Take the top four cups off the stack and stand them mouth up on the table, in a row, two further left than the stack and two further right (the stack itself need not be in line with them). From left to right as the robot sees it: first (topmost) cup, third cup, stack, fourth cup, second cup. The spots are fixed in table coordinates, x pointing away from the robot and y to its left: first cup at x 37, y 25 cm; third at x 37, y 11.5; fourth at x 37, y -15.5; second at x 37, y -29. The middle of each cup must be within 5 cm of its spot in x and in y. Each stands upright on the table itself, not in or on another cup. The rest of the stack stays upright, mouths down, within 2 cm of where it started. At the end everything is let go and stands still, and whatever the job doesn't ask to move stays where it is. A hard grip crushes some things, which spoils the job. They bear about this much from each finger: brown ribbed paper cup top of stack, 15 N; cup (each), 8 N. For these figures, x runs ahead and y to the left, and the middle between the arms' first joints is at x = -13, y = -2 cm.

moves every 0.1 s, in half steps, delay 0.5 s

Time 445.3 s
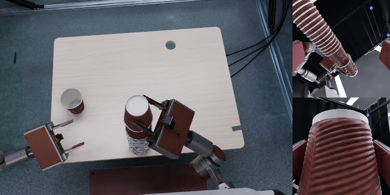C568 R492687317419451533538500593070e579711218 L443750317593482533462445574084e367708233

R540438578475482511500 L577434490531498480500
R524464543449466523500 L544462494554478499500
R505490510422452532500 L512490499575458514500
R496502496416446534500 L500500502577454518500
R498500496416448534500 L500498500577454518500
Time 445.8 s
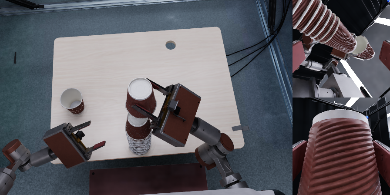C568 R497671327419451533534506594070e585714223 L462735313587456524451432555084e382713235

R500500498416448534500 L500500500579454518500
R500500498416448534500 L500500500579454518500
R498500498416448534500 L502500498577454518500
R498502498416446534500 L502500500577454518500
R500502498414446536500 L502500500579454518500
